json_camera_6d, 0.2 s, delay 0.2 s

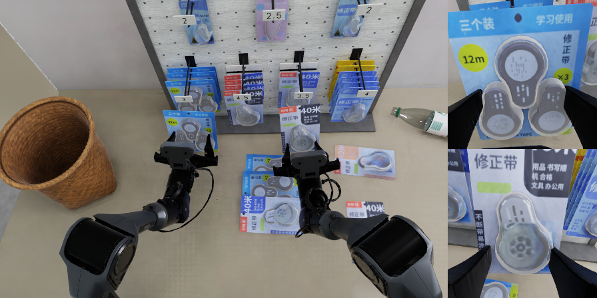R 208 -5 898, 0 -75 66, 98 -12 -14, 65. L -88 -29 904, 12 -77 62, 99 6 -12, 90. Camera 927, -11 -48 -87
{"right": {"position": [0.208, -0.005, 0.898], "rotation": [-0.183, -0.650, -0.738, 0.983, -0.120, -0.138], "gripper": 0.065}, "left": {"position": [-0.088, -0.029, 0.904], "rotation": [-0.053, -0.631, -0.774, 0.992, 0.059, -0.116], "gripper": 0.090}}

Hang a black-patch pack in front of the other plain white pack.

{"right": {"position": [0.206, -0.011, 0.889], "rotation": [-0.161, -0.635, -0.755, 0.987, -0.108, -0.120], "gripper": 0.024}, "left": {"position": [-0.090, -0.041, 0.891], "rotation": [-0.074, -0.590, -0.804, 0.991, 0.048, -0.127], "gripper": 0.051}}
